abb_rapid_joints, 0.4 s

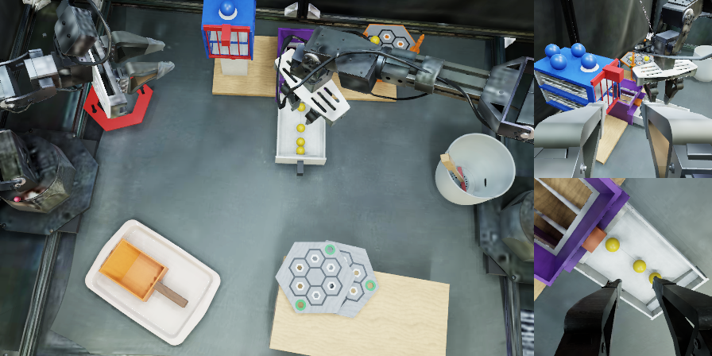R joints -22 28 -11 0 72 113, 168 -16 76, 0 0 -100, -69 -72 -1, 28. L joints 30 -55 61 9 8 -9, 151 214 270, 49 -83 -27, -86 -51 0, 29. Camera -225 24 916, 29 2 -96, 10 -99 1
T_ROB_R: MoveAbsJ [-21.6,27.7,-11.2,-0.2,71.8,112.9], vmax, fine, tool0;
T_ROB_R: g_MoveTo 27.7;
T_ROB_L: MoveAbsJ [29.7,-54.8,61.4,8.6,8.1,-8.7], vmax, fine, tool0;
T_ROB_L: g_MoveTo 29.3;

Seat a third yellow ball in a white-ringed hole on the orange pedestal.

T_ROB_R: MoveAbsJ [-17.0,31.3,-11.9,-8.4,73.0,120.3], vmax, fine, tool0;
T_ROB_R: g_MoveTo 34.1;
T_ROB_L: g_MoveTo 29.9;
